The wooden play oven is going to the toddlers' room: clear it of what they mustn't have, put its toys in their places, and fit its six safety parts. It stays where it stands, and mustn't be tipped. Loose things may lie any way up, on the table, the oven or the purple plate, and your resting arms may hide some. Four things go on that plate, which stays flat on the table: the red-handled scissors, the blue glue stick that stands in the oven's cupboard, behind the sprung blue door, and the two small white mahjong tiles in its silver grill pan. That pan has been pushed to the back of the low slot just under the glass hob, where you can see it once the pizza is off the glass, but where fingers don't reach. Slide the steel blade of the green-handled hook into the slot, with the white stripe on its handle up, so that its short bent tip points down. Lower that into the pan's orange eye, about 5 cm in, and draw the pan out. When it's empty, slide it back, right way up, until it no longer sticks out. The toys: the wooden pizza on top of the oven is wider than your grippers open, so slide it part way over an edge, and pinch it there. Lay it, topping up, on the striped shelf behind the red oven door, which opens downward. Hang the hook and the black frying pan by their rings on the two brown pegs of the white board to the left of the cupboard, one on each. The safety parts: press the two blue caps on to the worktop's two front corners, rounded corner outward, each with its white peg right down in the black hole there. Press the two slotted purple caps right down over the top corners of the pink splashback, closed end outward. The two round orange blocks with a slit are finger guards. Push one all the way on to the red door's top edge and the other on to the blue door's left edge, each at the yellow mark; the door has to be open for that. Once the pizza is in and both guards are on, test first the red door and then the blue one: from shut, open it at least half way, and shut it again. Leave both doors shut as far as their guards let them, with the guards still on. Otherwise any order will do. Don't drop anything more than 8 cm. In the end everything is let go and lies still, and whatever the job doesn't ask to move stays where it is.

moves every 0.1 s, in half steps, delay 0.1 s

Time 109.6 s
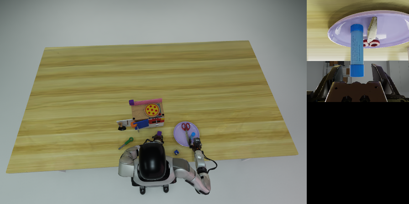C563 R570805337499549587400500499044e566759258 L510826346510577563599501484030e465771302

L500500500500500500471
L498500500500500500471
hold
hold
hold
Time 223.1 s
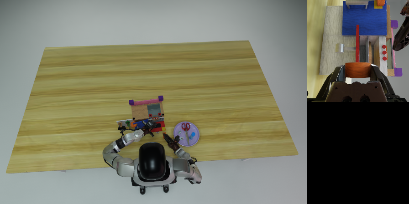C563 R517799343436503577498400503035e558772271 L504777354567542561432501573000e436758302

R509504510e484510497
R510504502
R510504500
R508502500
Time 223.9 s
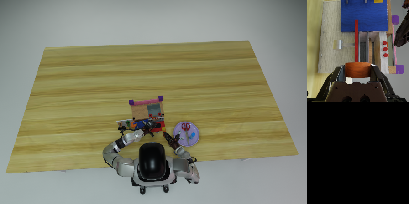C563 R518800344438504579499400504035e557773272 L504777354567542561432501573000e436758302

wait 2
R498502502
R496502506502498500490
R496504508
R494504510
R494504510e478512505
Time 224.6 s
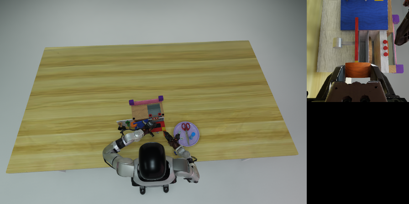C563 R518800346438503578499400503035e556774273 L504777354567542561432501573000e436758302

R493502512e476514505
R499500512
R503502512
R498500508
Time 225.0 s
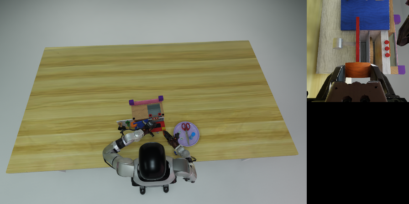C563 R518800347438503578499400503035e554775274 L504777354567542561432501573000e436758302

R498500506
R498500502
R496500502
R496498502
R496498502
R496498502
hold
R498500508
R495500514
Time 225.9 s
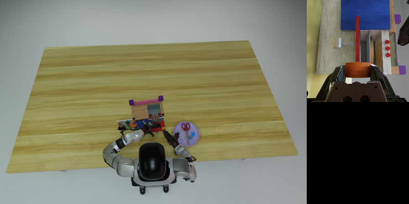C563 R517800348437503578499400504035e553775275 L504777354567542561432501573000e436758302

R497500518
R497498516
R499498514
R499498512e484508507
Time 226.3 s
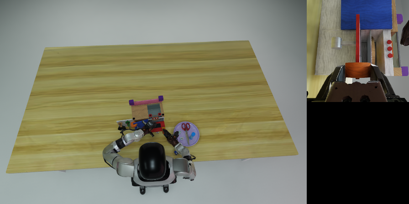C563 R517801350437504578499400504035e552775276 L504777354567542561432501573000e436758302

R502496508e486506503
R506498506
R502496504
R502496504
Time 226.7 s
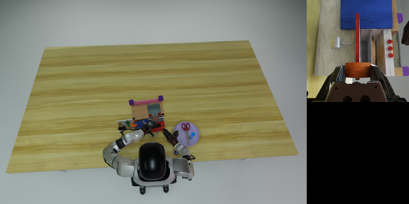C563 R517801351437504578499400504035e551776277 L504777354567542561432501573000e436758302

R502496504
R502496504
R502496504
R502496504
R502496502
R502498502
R502496502
R502498502
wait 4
R502498502500500500514
R502500500500500500513
R500500500500500500511
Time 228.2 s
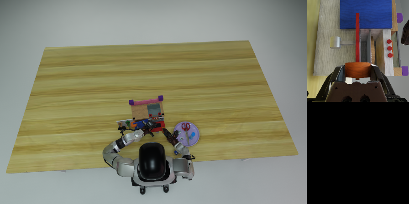C563 R517799352438502579499400501046e551776277 L504777354567542561432501573000e436758302

R494508490
R494510490
R496508492
R496506494
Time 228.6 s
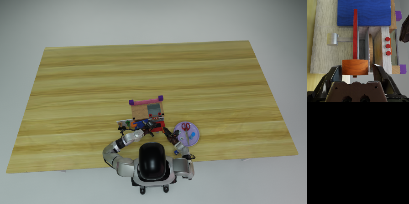C563 R517799352438502578499400502046e551776277 L504777354567542561432501573000e436758302

R498506496
R500504498
hold
hold
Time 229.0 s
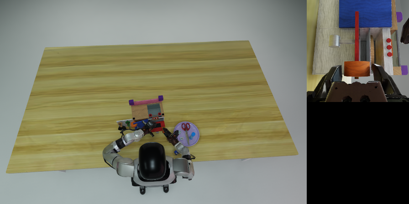C563 R517800351437503578499400503046e552776276 L504777354567542561432501573000e435758302

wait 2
R511500487 L500506494500508504500
R521498473 L501514486500516506500
R541500450504500494500 L504530468501536516514
R553498439508500490500 L504540456503550524506
R557510441507498478500 L505554444504566532506
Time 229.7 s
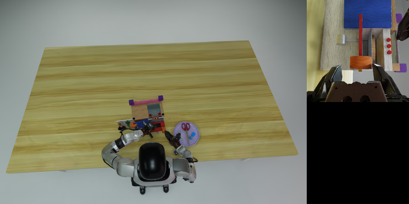C563 R523802343437505578496400503046e554774272 L505781349573547549446496584007e434756302

R554520453503498472500 L505562434502574534500
R541522474499500476500 L503568432504580536509
R533520490497502484500 L499570430504580538507
R520510499496502492500 L497572430504580538511
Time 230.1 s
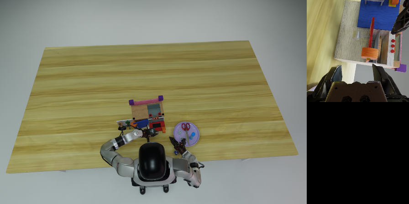C563 R529805336437513576483401503046e558771267 L507791337577562514491488599013e435752306

R516506501498502494500 L498572428502580538508
R510502502 L495572432502578538512
R506500500 L493572434504578538508
R506500500 L491566441504572536511
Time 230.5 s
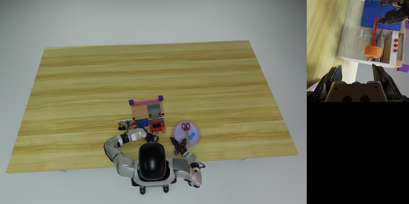C563 R531806336437515576481402504046e559770267 L509802324562576481541490591027e442752312

R506500502 L489558447504564532508
R506500502 L488548459503552528510
R504500500 L490540467503544524506
L491528480503530518508
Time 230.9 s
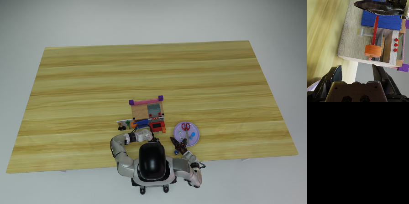C563 R531806336437515576481402504046e559770266 L509811314538585463572499569040e451753316

L491520488503520512506
L492512498502510506500
L496506502502506504500
L496502504
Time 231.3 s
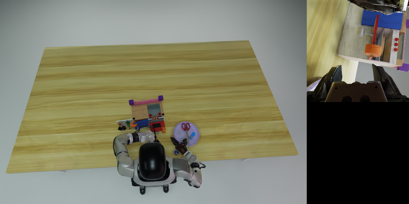C563 R531806336438516577481402504046e559770266 L508813313532586461576501565044e453754317

L498500504
L498500506
L498500506
L498500504
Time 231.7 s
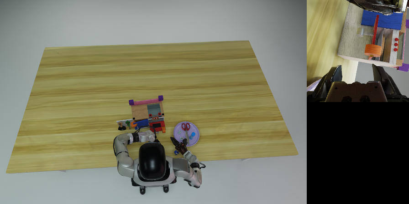C563 R531806336438516577481402504046e559770266 L508813313531587461577501564044e454754317

hold
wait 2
L504512494
L509524488
L513540485
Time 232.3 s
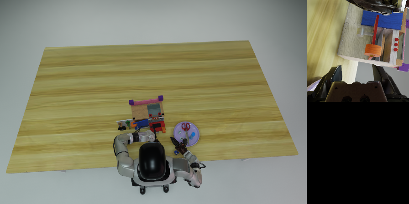C563 R531806336438516577481402504046e559770266 L508815313530587461577502564044e455755317

L515546481
L511538487
L506528490
L502514494
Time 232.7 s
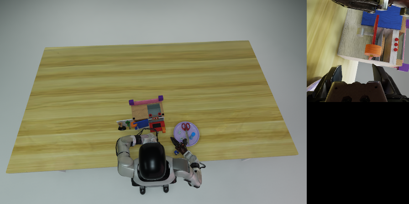C563 R531806336438516577481402504046e559770266 L510821310531587461577501564044e458758315

L498510496
L500504494498498500487
L500504496498498500487
L500502496498498500492
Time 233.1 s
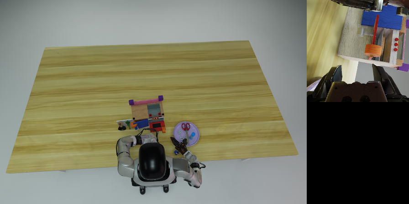C563 R531806336438516577481402504046e559770266 L510822310530587462577501564033e458759315

L500502496
L500502496
hold
L502500498500500500468
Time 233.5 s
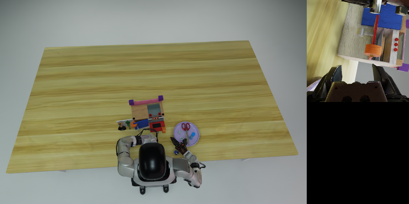C563 R531806336438516577481402504046e559770266 L510822310531587462576502565028e458759315

L500500500500500500468
L500500500500500500477
L500500498500500500477
L500500500500500500477
L500498500
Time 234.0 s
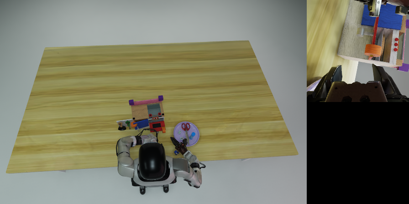C563 R531806336438516577481402504046e559770266 L510822310531587461576502565023e458759315

hold
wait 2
L502482500
L500464500
L503424518504484500490
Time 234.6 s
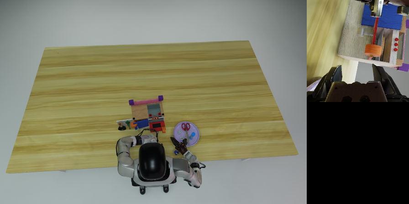C563 R531806336438516577481402504046e559770266 L510820310531587462576501564023e456757315

L506396534506468500490
L513370555510450500490
L517358565510438500490
L516352575512430503490
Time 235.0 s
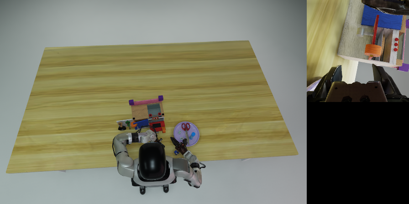C563 R531806336438516577481402504046e559770266 L512800319538590476558497581023e453749319

L514352579512426503490
L510354585512424503490
L508358588510424502490
L509382609502430496490
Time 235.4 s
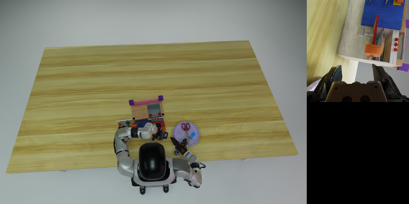C563 R531806336438516577481402504046e559770266 L515775333540592500521490597023e457739323

L510406629494436492490
L509450639489452485490
L509478637489468483490
L504504618489480483490e550480498
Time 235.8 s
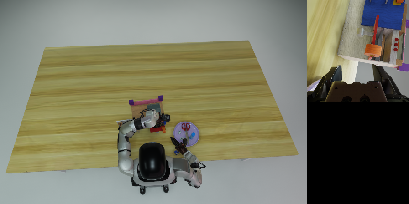C563 R531806336438516577481402504046e559770266 L518764354545589507491497600023e466730325

L499510602493486488490
L495518564494492492490
L488524537498494496490
L485512519
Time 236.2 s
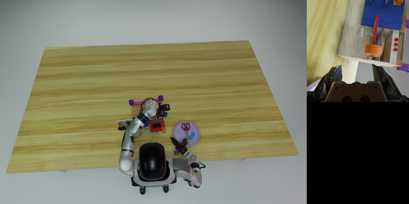C563 R531806336438516577481402504046e559770266 L519768366550586505486503599023e474729325

L492504510
L494498506
L494498506
L494498506
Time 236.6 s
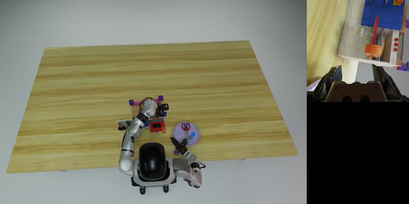C563 R531806336438516577481402504046e559770266 L518768366551586505486503599023e474729324

L494498508
L494498506
L498496504
L500496502
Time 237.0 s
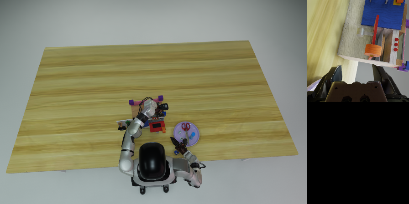C563 R531806336438516577481402504046e559770266 L517769367550586506485502599023e474729324

hold
hold
hold
hold
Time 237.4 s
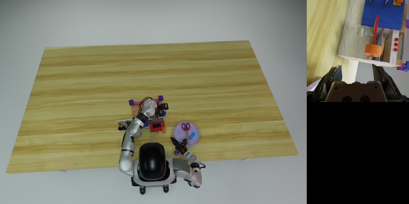C563 R531806336438516577481402504046e559770266 L517768367550587506485501599023e474729324

L500504500
L498506502500500502490
L498510502
L496512502
L496510502
L496512498498500502490
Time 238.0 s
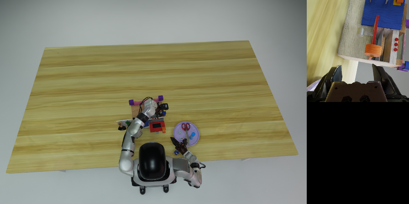C563 R531806336438516577481402504046e559770266 L517769368549587507485501599023e475729324

L498512498
L498514498
L500512496
L500508494
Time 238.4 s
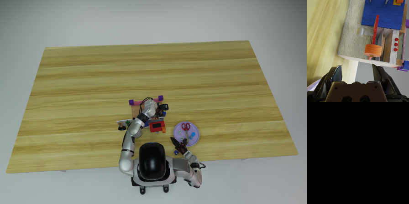C563 R531806336438516577481402504046e559770266 L517771367548587506485501599023e474730324

L496506494
L490506496
L492506502
L494504506
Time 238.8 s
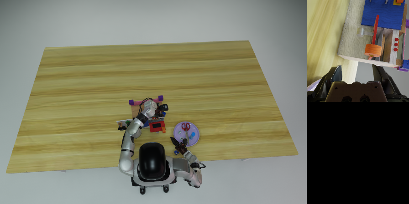C563 R531806336438516577481402504046e559770266 L517771367548587507486500599023e474730324

L496508508
L500508506
L500506504
hold
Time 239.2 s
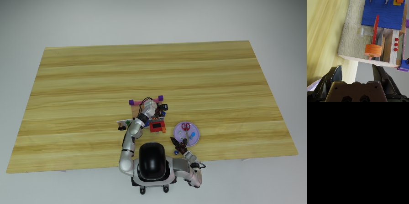C563 R531806336438516577481402504046e559770266 L517772368548587506485501599023e475730324

hold
hold
L498502502
L496504502
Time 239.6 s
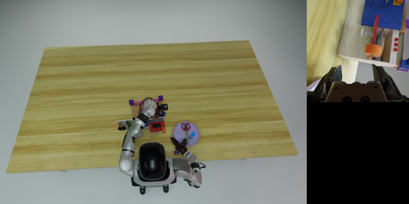C563 R531806336438516577481402504046e559770266 L517772368549587506485502599023e475730324

L494512500e492508502
L492520498498498502490
L490526496496496504490
L490530496494494504490
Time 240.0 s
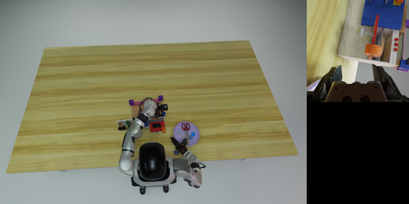C563 R531806336438516577481402504046e559770266 L517773368549587506486501599023e475731324

L490522496494496504490
L492520496496496504490
L492520496496496504490
L492520496496496504490
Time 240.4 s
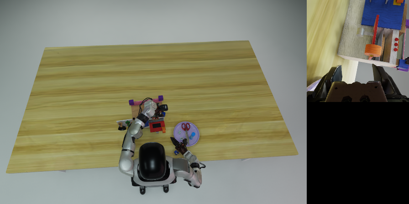C563 R531806336438516577481402504046e559770266 L517773368548587506486501599023e475731324

L492520496494496502490
L492520496494496502490
L492520496494496502490
L492520496496496504490
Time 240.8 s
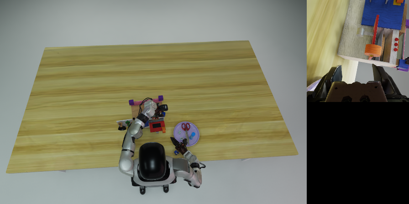C563 R531806336438516577481402504046e559770266 L517773368549587506486501599023e475731324

L492520496496496504490
L492520496496496504490
L492520496496496502490
L492520496496498502490
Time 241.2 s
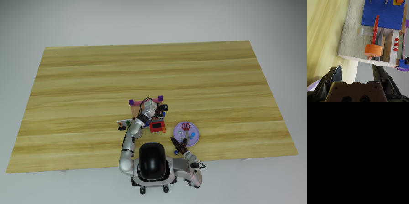C563 R531806336438516577481402504046e559770266 L517773368548587506486501599023e475731324

L492520496494496502490
L492520496494496502490
L492520494494496502490
L492520496494496504490
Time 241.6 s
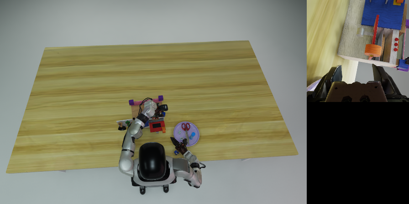C563 R531806336438516577481402504046e559770266 L517773368549587506486501599023e475731324

L492520496494496504490
L494514498496496502490
L500506496500498500490
L502502498500498500516
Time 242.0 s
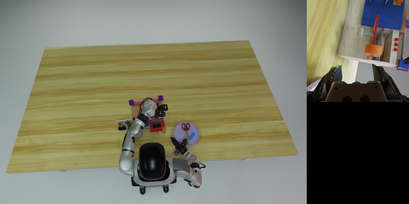C563 R531806336438516577481402504046e559770266 L517773368548587506486501599023e475731324

L504500498500500498516
L502502498498500498514
hold
hold
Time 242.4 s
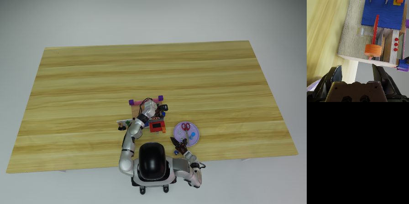C563 R531806336438516577481402504046e559770266 L517774368548588507485500599038e475731324

hold
R504502496500498494500 L494484498
R508502490501494486500 L488468497
R519504477502488466500 L476450493
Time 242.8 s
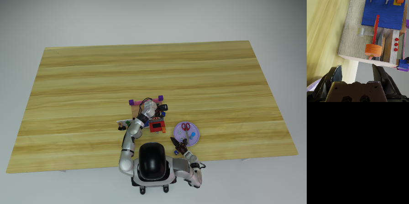C563 R532806335437517576478403504046e560769265 L515772368548588507484500599038e473730325

R528504467504482450500 L474438491
R536504460507476434500 L478446491
R538504458510472428500 L488460491
R536506460514468425500 L494480494
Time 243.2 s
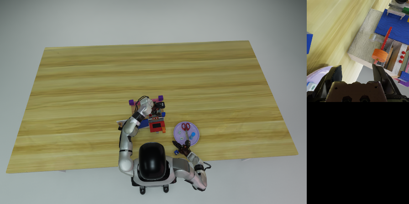C563 R538807328437538568446416498046e565763261 L511763367548588507485500599038e468726325

R532508462516464425500 L498490496
R524514465520462427500 L502496498
R518520465522458429500
R508526468521456431500
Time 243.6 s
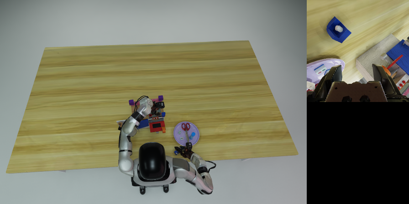C563 R542809321444558559419446476046e569755257 L511762367548588507485501599038e468726325

R502530466519454433500
R499528470519456441500
R499526470517460447500
R499522476514468457500
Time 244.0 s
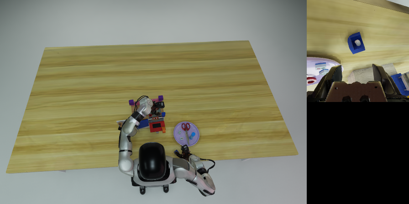C563 R542814316453571553415480451046e570753256 L511762367548587507485501599038e468726325

R499518478512472465500
R501514484507480474500
R501510486505486480500
R500506492503492488500
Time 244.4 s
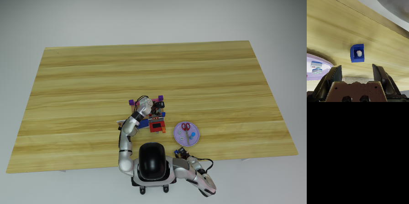C563 R541816313459575551420497440046e570752256 L511761367548587507485501599038e468725325

R500506492500496494500
R500504494
R500504496
R500504496
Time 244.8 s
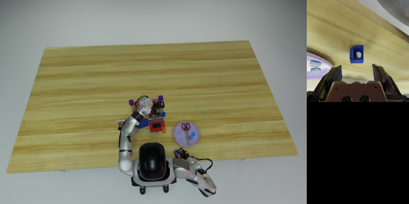C563 R541816312459576551421499439046e570751256 L511761367548587507485501599038e468725325

R502504496
R502502498
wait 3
R496512506
R489522513
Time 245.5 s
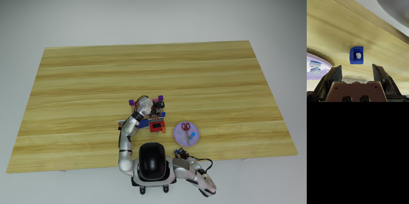C563 R541817313460576551421499438046e570753257 L511761367548587507485501599038e468725325

R483534521
R481540523
R485534515
R490526507
